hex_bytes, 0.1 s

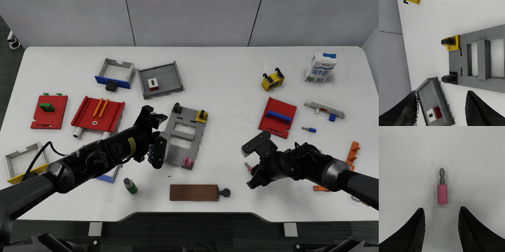R 191 787 237, -17 97 20, 79 1 62, 31. L -75 686 324, 49 62 61, -22 77 -60, 43. Camera 840, 0 90 43, 100 0 0

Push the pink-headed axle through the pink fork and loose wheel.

800800800800800800B287C17FB81E8128087208EC
